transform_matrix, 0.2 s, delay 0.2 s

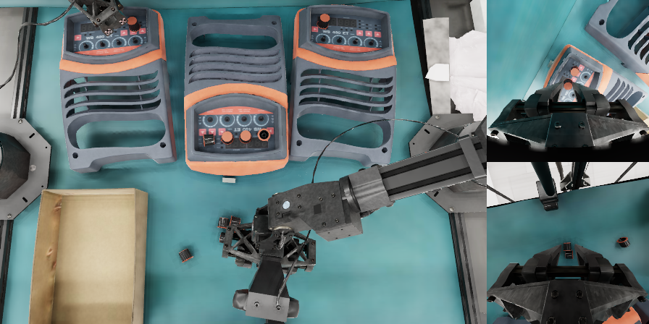R -189 -54 34, -39 8 -92, 18 98 1, 31. L 274 227 108, 7 -10 -99, -81 -58 0, 20. Camera -128 -12 675, 20 -2 -98, -2 -100 1
right matrix: -0.902 0.179 -0.392 -0.189 0.161 0.984 0.077 -0.054 0.399 0.007 -0.917 0.034; gripper: 0.031
left matrix: 0.575 -0.815 0.070 0.274 -0.809 -0.579 -0.102 0.227 0.124 0.002 -0.992 0.108; gripper: 0.020

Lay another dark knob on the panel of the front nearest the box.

right matrix: -0.903 0.182 -0.390 -0.189 0.165 0.983 0.077 -0.055 0.397 0.006 -0.918 0.019
left matrix: 0.575 -0.816 0.066 0.272 -0.810 -0.579 -0.098 0.227 0.118 0.003 -0.993 0.094; gripper: 0.007
